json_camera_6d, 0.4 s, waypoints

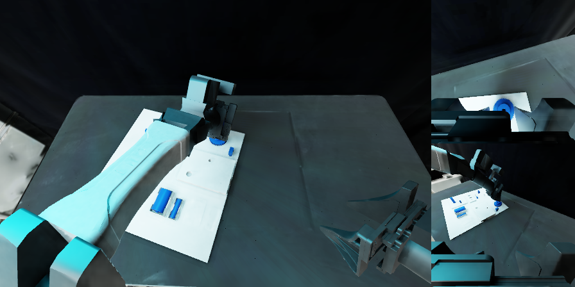R 228 138 340, -46 -33 82, 83 -49 27, 73. L 3 -44 575, 31 -23 92, 92 32 -23, 58. Camera 530, -3 -51 -86
{"right": {"position": [0.228, 0.138, 0.340], "rotation": [-0.320, -0.805, -0.500, 0.827, -0.495, 0.267], "gripper": 0.073}, "left": {"position": [0.003, -0.044, 0.575], "rotation": [0.242, -0.921, -0.307, 0.919, 0.319, -0.231], "gripper": 0.058}}

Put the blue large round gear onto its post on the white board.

{"right": {"position": [0.228, 0.138, 0.340], "rotation": [-0.321, -0.804, -0.501, 0.826, -0.496, 0.267], "gripper": 0.073}, "left": {"position": [0.010, -0.028, 0.591], "rotation": [0.251, -0.927, -0.280, 0.911, 0.324, -0.256], "gripper": 0.058}}
